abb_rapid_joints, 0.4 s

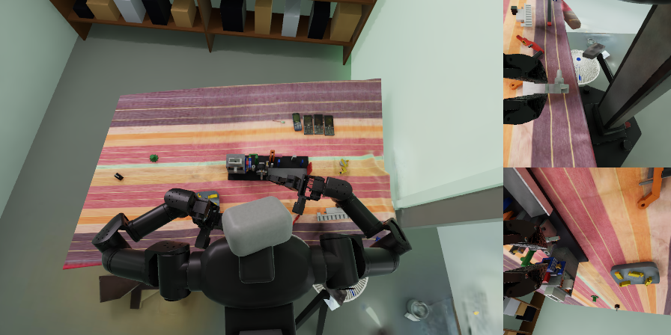R joints 0 -53 22 -115 56 -35 25, 357 -85 142, 34 74 -59, 13 58 80, 22. L joints -22 64 -55 -131 -29 -47 -61, 109 80 152, -36 -46 -81, 13 84 -53, 15. Camera 66 0 1286, 30 0 -96, -5 -100 -2
T_ROB_R: MoveAbsJ [0.3,-53.5,22.4,-115.1,55.7,-35.5,25.4], vmax, fine, tool0;
T_ROB_R: g_MoveTo 22.4;
T_ROB_L: MoveAbsJ [-22.2,64.2,-54.5,-130.9,-29.4,-46.5,-61.4], vmax, fine, tool0;
T_ROB_L: g_MoveTo 14.9;

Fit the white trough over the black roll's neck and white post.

T_ROB_R: MoveAbsJ [5.1,-55.2,19.2,-117.5,52.6,-33.6,22.3], vmax, fine, tool0;
T_ROB_R: g_MoveTo 22.8;
T_ROB_L: MoveAbsJ [-22.8,66.6,-52.5,-130.6,-24.0,-46.4,-59.0], vmax, fine, tool0;
T_ROB_L: g_MoveTo 0.0;
